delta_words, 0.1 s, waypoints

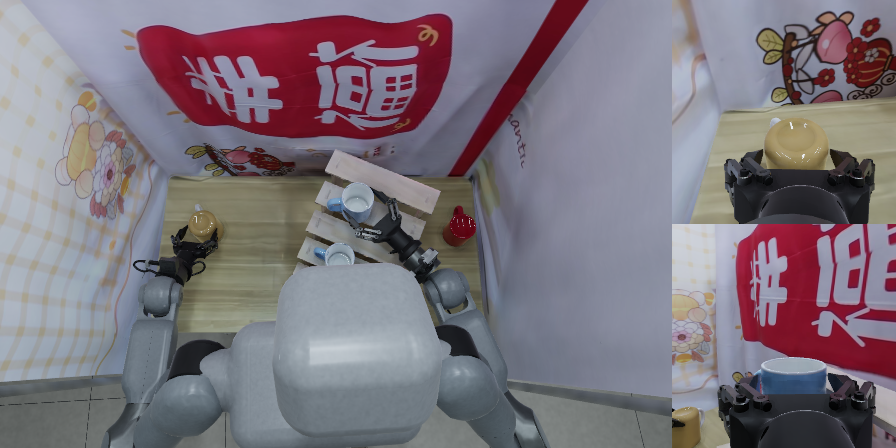R 56 1025 380, -69 0 73, 73 -1 69, 89. L -397 1247 372, 9 58 81, 99 0 -11, 88. Camera 1331, 0 96 30, 100 0 0

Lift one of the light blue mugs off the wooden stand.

R left 2 away 3 tipaway 0 close 26 L right 22 up 47 near 23 tipaway 6 cw 8 tipleft 8 open 1
